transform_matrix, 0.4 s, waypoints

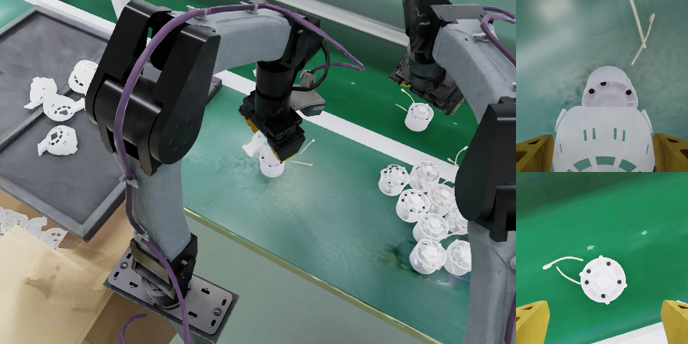R 513 -39 107, 47 -19 -86, -36 -93 1, 72. L 297 189 83, -3 1 -100, -49 -87 1, 61. Camera -133 8 698, 49 24 -84, 43 -90 0
right matrix: 0.808 -0.359 0.467 0.513 -0.306 -0.933 -0.188 -0.039 0.503 0.009 -0.864 0.107; gripper: 0.072
left matrix: 0.870 -0.492 -0.026 0.297 -0.492 -0.870 0.007 0.189 -0.026 0.006 -1.000 0.083; gripper: 0.061

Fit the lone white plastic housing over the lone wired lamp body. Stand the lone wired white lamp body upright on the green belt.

right matrix: 0.811 -0.354 0.466 0.512 -0.300 -0.935 -0.188 -0.039 0.502 0.012 -0.865 0.107
left matrix: 0.861 -0.508 -0.014 0.299 -0.508 -0.861 0.003 0.181 -0.013 0.004 -1.000 0.069; gripper: 0.055
